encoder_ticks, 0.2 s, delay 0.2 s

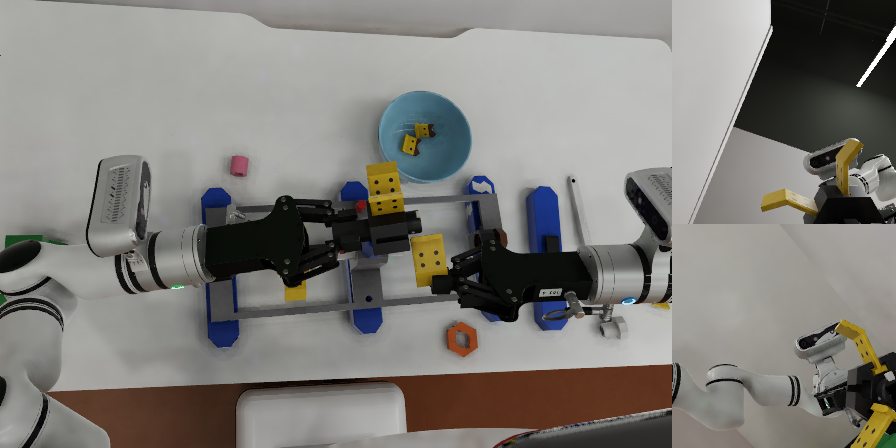R joints 26 66 33 100 -6 44 -86, 223 0 356, 0 99 -17, 78 -11 -62, 4. L joints -26 -102 -61 -20 18 -112 113, 273 91 352, 8 -95 31, -94 2 33, 22. Camera 153 197 892, 23 -17 -96, -5 -98 17
2341,2794,2428,3186,1980,2551,1072,4,1757,887,1358,1818,2258,771,3338,22

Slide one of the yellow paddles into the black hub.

2350,2811,2420,3193,1976,2523,1073,0,1757,887,1358,1818,2257,772,3338,0
